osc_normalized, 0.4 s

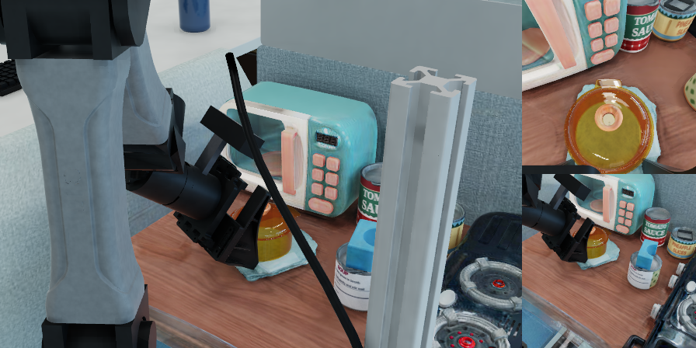R 322 117 18, 72 -27 -64, -36 -93 -1, 74. Camera -224 -315 511, 71 51 -48, 58 -81 0

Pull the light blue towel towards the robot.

[-0.230, -0.055, -0.006, 0.017, 0.035, 0.023, -1.00]
